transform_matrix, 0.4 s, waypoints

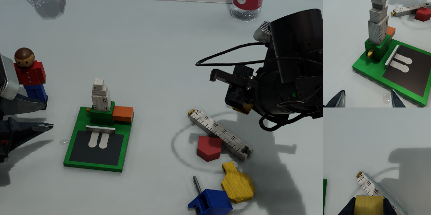R 426 -119 97, 55 34 -76, -2 -91 -42, 27. L 400 200 55, 41 -81 -41, -89 -45 1, 44. Camera -31 -29 623, 63 5 -77, 7 -100 0
right matrix: 0.832 -0.018 0.555 0.426 -0.245 -0.909 0.337 -0.119 0.498 -0.416 -0.761 0.097; gripper: 0.027
left matrix: 0.194 -0.891 0.411 0.400 -0.363 -0.455 -0.813 0.200 0.911 0.008 -0.411 0.055; gripper: 0.044

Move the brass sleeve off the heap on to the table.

right matrix: 0.618 -0.710 0.338 0.429 -0.780 -0.500 0.375 -0.159 -0.097 -0.495 -0.863 0.087; gripper: 0.000
left matrix: 0.192 -0.892 0.409 0.399 -0.364 -0.451 -0.815 0.200 0.911 0.008 -0.411 0.054; gripper: 0.045
